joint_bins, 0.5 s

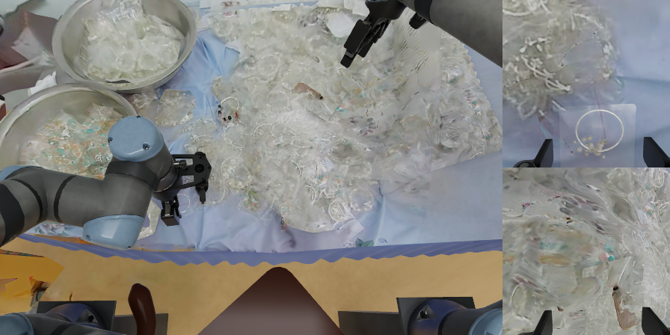R joints -70 -113 -84 -83 110 152, 576 -221 184, -27 26 -93, -67 64 38, 81. L joints -101 -89 -143 -39 90 71, 300 188 22, 0 0 -100, -99 -12 0, 82. Camera 65 17 766, 39 -1 -92, -1 -100 1

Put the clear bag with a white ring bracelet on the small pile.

128 128 128 128 128 128 238 128 125 127 133 128 128 239
